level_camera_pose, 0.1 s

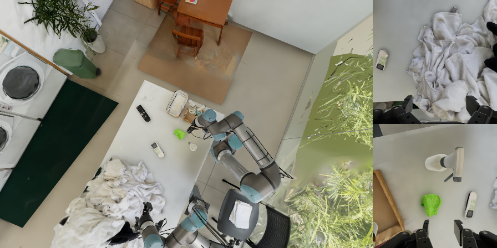R 26 1296 160, -38 91 -16, -62 -38 -69, 44. L -269 1128 -348, -42 88 22, -47 -1 -88, 87. Camera 1551, 0 99 15, 100 0 0
R507824290462591484438462431044 L433782163458588522453499412087

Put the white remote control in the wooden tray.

R506824290462591484438462431044 L431784168460589522451499413088
